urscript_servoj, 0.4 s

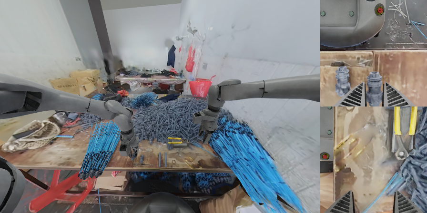R joints 62 -60 -123 -120 24 -50 64, 460 -251 160, 0 -1 -100, 100 5 0, 61. L joints -55 56 133 -114 24 -28 -54, 395 215 45, 0 0 -100, 0 100 0, 26. Base. Camera 42 28 662, 85 2 -52, 2 -100 1
servoj([1.0906, -1.0462, -2.1454, -2.0893, 0.4153, -0.8778, 1.1085]) # right
rq_move(126) # right
servoj([-0.9518, 0.9798, 2.3259, -1.9940, 0.4256, -0.4873, -0.9392]) # left
rq_move(200) # left
set_base([0.000, 0.000, 0.0000])

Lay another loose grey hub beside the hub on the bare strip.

rq_move(123) # right
servoj([-0.8995, 0.9550, 2.3274, -1.9642, 0.4622, -0.4652, -0.9036]) # left
rq_move(209) # left
set_base([0.000, 0.000, 0.0002])
